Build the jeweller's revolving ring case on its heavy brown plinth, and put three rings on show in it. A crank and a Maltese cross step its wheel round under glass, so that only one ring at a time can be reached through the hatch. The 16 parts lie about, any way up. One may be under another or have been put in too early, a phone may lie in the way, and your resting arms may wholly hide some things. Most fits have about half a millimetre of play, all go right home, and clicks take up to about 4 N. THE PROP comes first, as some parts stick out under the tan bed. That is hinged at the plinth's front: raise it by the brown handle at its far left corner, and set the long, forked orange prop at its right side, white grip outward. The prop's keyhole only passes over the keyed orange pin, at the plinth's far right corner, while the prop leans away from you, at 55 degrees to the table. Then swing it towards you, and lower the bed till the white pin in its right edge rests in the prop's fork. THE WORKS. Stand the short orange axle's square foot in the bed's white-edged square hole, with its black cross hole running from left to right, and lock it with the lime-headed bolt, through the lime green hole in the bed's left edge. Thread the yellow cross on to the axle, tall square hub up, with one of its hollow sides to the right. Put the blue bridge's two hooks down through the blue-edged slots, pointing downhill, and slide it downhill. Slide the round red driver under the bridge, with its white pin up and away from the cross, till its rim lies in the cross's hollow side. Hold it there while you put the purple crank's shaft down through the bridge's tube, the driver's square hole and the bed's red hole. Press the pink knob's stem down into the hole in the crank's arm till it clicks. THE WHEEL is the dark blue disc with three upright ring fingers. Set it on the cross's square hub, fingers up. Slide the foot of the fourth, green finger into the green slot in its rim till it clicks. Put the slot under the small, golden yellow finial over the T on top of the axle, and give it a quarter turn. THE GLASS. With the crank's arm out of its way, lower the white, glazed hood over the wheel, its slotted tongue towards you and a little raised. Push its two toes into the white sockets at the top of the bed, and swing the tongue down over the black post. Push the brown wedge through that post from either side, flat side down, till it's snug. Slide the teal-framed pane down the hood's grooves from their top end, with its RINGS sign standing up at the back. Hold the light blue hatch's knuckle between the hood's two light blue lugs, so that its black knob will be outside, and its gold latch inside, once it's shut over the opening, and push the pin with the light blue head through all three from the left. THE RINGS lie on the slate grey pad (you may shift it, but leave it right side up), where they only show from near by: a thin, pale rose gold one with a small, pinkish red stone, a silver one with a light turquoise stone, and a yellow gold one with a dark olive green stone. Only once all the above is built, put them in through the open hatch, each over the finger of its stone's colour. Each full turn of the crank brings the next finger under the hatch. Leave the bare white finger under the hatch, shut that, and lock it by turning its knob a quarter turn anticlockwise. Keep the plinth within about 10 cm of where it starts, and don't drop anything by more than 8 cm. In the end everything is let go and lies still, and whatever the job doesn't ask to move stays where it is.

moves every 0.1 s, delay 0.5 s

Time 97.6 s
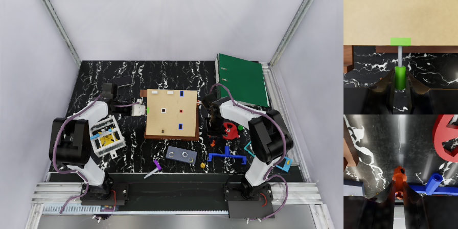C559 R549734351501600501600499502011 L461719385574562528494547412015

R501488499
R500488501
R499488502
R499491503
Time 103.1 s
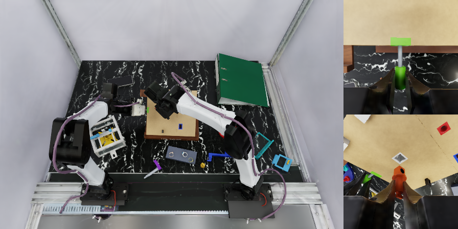C559 R490705376500584555571539441011 L461719385574562528494547412015

R501500500
hold
hold
R502500501
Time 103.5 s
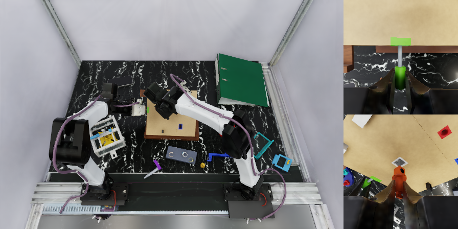C559 R490707377502582556570539440011 L461719385574562528494547412015

R502501501
R503502502
R502502502
hold
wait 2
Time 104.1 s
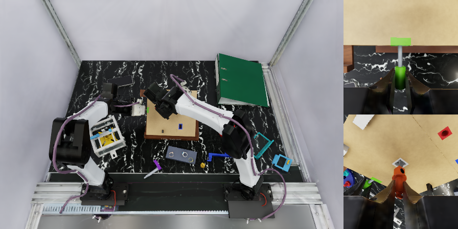C559 R490707378502582557569539440011 L461719385574562528494547412015

hold
hold
R500501501
R500502501
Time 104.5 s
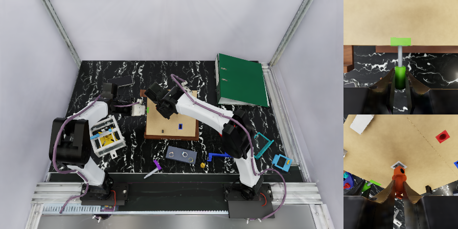C559 R491708378503582557569539439011 L461719385574562528494547412015

R500503502499499500490
R500504502
R499504502
R498505501
R498506501
R498506500
R498506500
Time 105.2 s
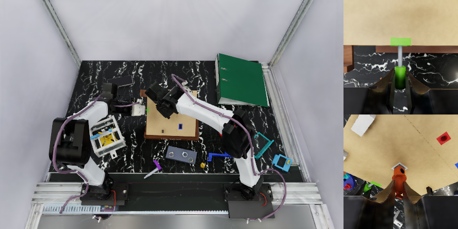C559 R491708379503582557569540439011 L461719385574562528494547412015

R498506500
R498506500
R498506500
R498505500
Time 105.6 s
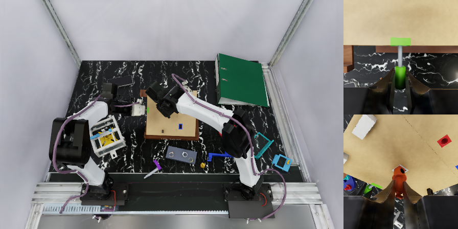C559 R491708380503582557569540439011 L461719385574562528494547412015

R498505500
R498505500
R498505500
R498505500
R498505500
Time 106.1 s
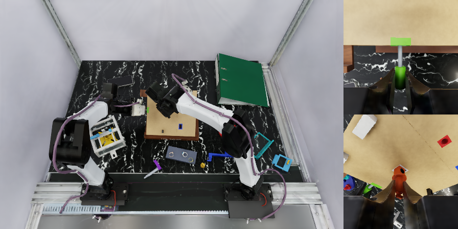C559 R491708380503582557569540440011 L461719385574562528494547412015

R498505500
R498505500
R498505500
R498506499
R498506498498499501490
R497507497497499500490
R497508495497499500490
R497509494496499500490
R497509494496499500490
R498509494496499500490
R499509494497499500490
R499505495
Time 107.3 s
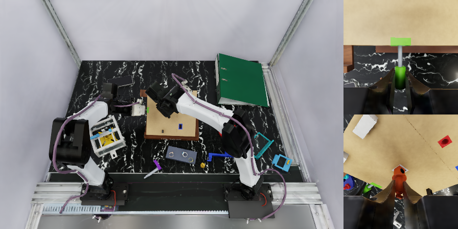C559 R491708380503582557570539440011 L461719385574562528494547412015

R499500492
R499497490
R499497490
R500497491
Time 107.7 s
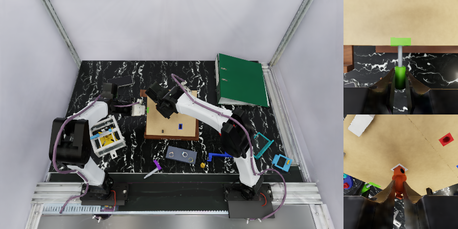C559 R491710380502583556570539440012 L461719385574562528494547412015

R501497492
R502497493
R501497494
R501497494
R501497494
R501497495
R502497495
R501497495
R501497495
R501498496
R501498496
R501499497
R501500497
R501501498
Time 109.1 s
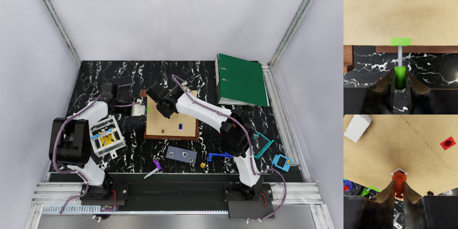C559 R491711381502583556569539439012 L461719385574562528494547412015

R501501499
R501501499
R501502499
R501502499
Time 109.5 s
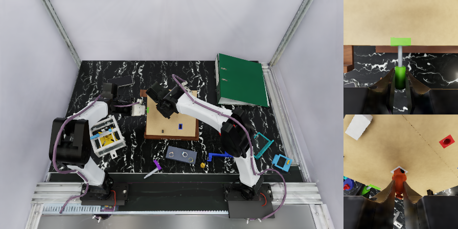C559 R491711380502583556569540439012 L461719385574562528494547412015

R501502499
R501502499
R501502499
R501502499
R501504503
R501505505
R501506506
R501507508501500500490
R501509511
R501510512
R502511512501501499490
R503513512
R503513512
R503513512
R503513512
R503513512
R503513512
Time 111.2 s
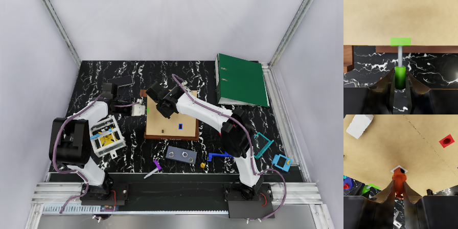C559 R491710380501583556569539440011 L461719385574562528494547412015

R501512510
R501511509
R501509507
R500508506
R500505503
R500502501
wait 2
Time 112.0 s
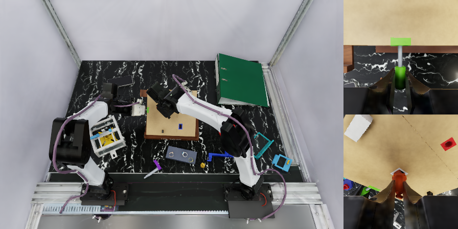C559 R491712381501583556570540440011 L461719385574562528494547412015

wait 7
R500501501500501499514
R500501501500501499514
R500501501500501499513
R499493502
R499493503
R499493503
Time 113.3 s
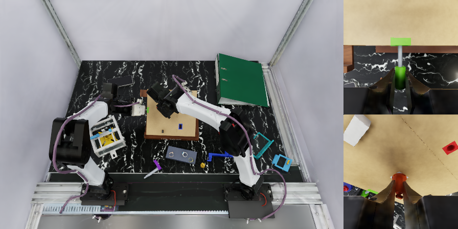C559 R491713382501583556570539440012 L461719385574562528494547412015

R499493503
R499493503
R499493503
R501488503502500502500 L501500500
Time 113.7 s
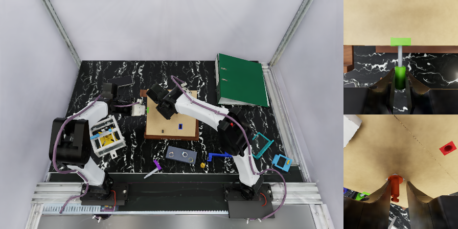C559 R491715381503584554570537439024 L461719385574562528494547412015

R505482503502499503500
R510475503501499503500
R514467503501499503500 L501500500
R523460504499500506500 L502500500
R532452505498500508500
R542446503495501514500
R547446499492501519500 L501501500
R531456496494500518500 L501501500
R522460491494498522500
R516464487493496525500 L501501500
R518466483492496529500 L501501499
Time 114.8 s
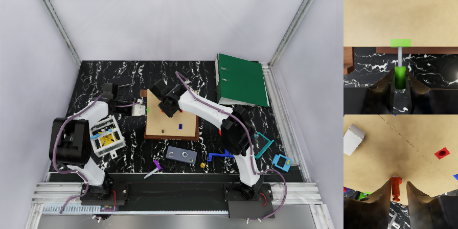C559 R496712382502586551569536437025 L462719385574562527494547412015

R521459487494498532500
R517456486497497534500 L501500500
R510456484499496535500
R507459483501495536500 L500500499
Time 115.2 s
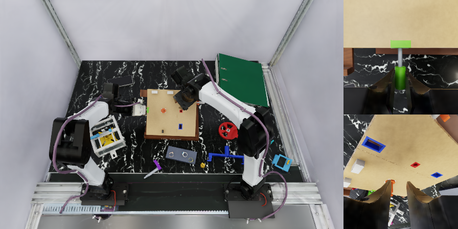C559 R509703382493591542561537430025 L462719385574562527494547412015

R506460484502495536500 L501500499
R506462483505495537500 L501500499500501501490
R506463483507495537500 L501500499
R507468480509494537500 L503500499
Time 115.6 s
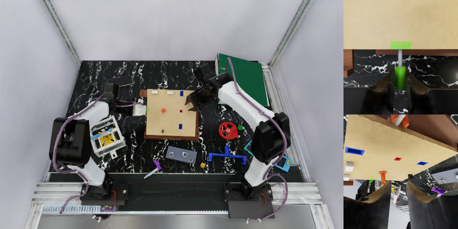C559 R520699377475592529549538422025 L462719385574561527494547412015

R507470481511494536500 L504500499
R501471488512494529500 L503500499
R499474491514494525500 L503501499
R497476493516494521500 L504501499
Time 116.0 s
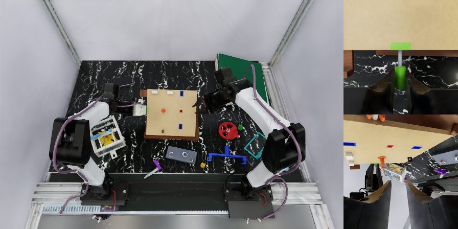C559 R527697371453585523535542416025 L463719385574561527494547412015

R498478494515495517500 L503501499
R498476498514495513500 L505501499
R496472503515495510500 L506501499
R496474503514496509500 L509501499
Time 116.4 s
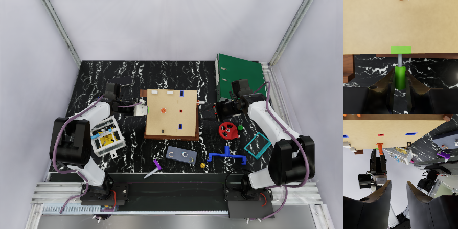C559 R532697365434572522522546414025 L464719385574561527493547412015

R497476503513496508500 L510501499
R498477503512497507500 L509501499
R498480502511497506500 L509500499500501499490
R498486501508498504500 L509500498
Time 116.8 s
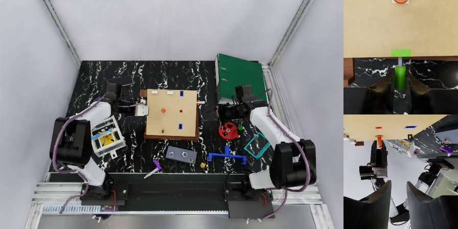C559 R532698362427564522518550415025 L465719385574562527493547412015

R498493500505498502500 L509499498500502498490
L509498497500503497490
R500502500 L509498497500503497490
R500503500 L509498497500503498490
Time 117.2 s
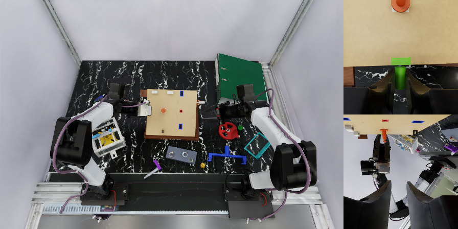C559 R532694363424560525517555419025 L468719384574562527493547412015

R501503500 L509498497500503498490
R501503500 L509498497500503498490
R501503500 L509498497500503498490
R501503500 L509498497500503498490
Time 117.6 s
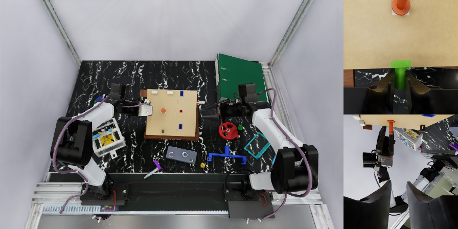C559 R531691363421555527517562423025 L469719384574562527494547412015

R501503500 L509498497500503498490
R500503500 L509498497500503498490
R500503500 L508498497500503498490
R500503500 L508498497500503498490
R500503500 L508498497500503498490
R501502500 L508498497500503498490
L508498497500503498490
L508498497500503498490
L508498497500503498490
L508498497500503498490
L508498497500503498490
L508498497500503498490
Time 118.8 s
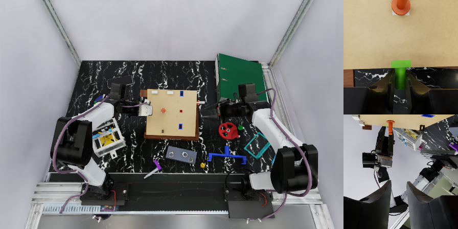C559 R531691363421556526517561423025 L469719384574562527494547412015

L505499499500502499514
L502501500500500500514
L503501500500500500513
L498502500
L494498498
L490494497
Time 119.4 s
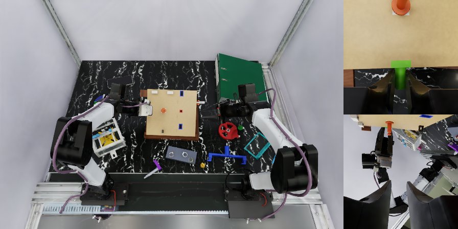C559 R532692363422556526517560422025 L469719384574562527494547412015

L485487492
L481479488
L478473484498499501500
L475473483496498502500
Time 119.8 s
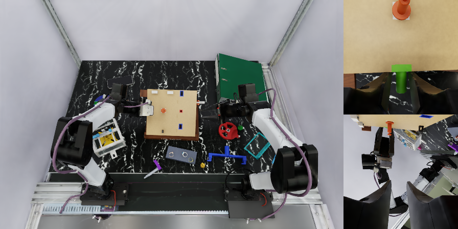C559 R532692363422556526517560422025 L470719384574561527493547412028

L475481480489495506500
L476489477483493509500
L477498474479490512500
L476506471476487515500
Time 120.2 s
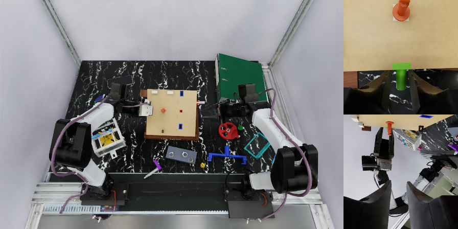C559 R532692363422556526517560422025 L469715383575560528493548413028

L475511469475485517500
L475512469475485519500
L472512471476484520515
L470513471476483521515
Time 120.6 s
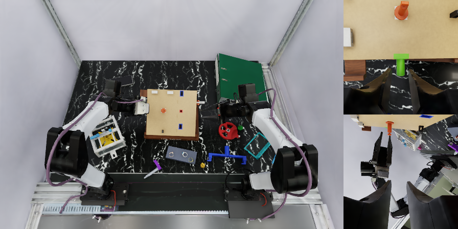C559 R532692363422556526517560422025 L466709379573563525494543410028

L469515470476483523512
L468517469476483524500
L466515469478483526500
L464513469480483526500
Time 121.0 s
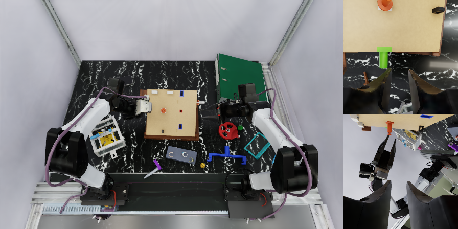C559 R532692363422556526517560422025 L464710373563575519499525403030

L462510470481484528500
L461507470482484528500
L459505471484485530500
L457504469485485530500
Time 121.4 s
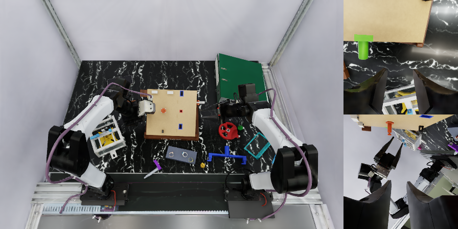C559 R532692363422556526517560422025 L461713367549587511508508401043

L454502469487486531500
L454501470488487531500
L459499475489490526500
L460500475490491524500
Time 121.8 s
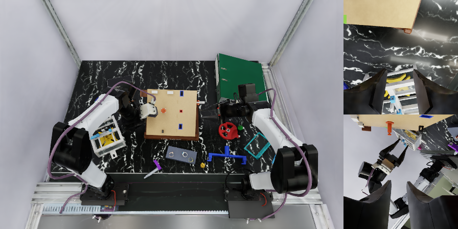C559 R532692363422556526517560422025 L457717361530595504520497402043

L462500476490493522500
L463499476491494521500
L465500475490495520500
L468499477491496518500
